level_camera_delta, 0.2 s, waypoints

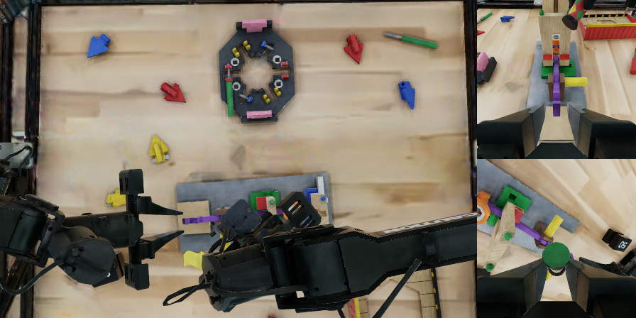R -13 680 -93, -36 93 -2, -72 -29 -63, 19. L -129 751 -68, 82 57 6, 7 1 -100, 26. Camera 870, -3 100 5, 100 3 0

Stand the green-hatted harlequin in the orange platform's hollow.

R513494508491502496481 L500500500500500500501
